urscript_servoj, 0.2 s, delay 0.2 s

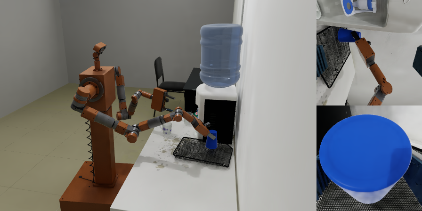R joints 153 -94 -78 -53 5 68 -22, 806 -237 117, 74 20 -64, 26 -97 0, 62. L joints -100 -109 148 -118 36 63 -116, 533 -14 236, 87 -47 -13, 16 1 99, 88. Torso joints 0. Base. Camera 642 -1913 922, -10 93 -34, 99 11 0
servoj([2.6693, -1.6378, -1.3628, -0.9323, 0.0949, 1.1920, -0.3895]) # right
rq_move(75) # right
servoj([-1.7405, -1.9035, 2.5759, -2.0678, 0.6254, 1.0967, -2.0221]) # left
rq_move(1) # left
set_torso([0.000])
set_base([0.000, 0.000, 0.0000])

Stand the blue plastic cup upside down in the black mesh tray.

servoj([2.6565, -1.6378, -1.3627, -0.9276, 0.0989, 1.1754, -0.3943]) # right
rq_move(87) # right
rq_move(0) # left
set_base([0.000, 0.000, -0.0002])
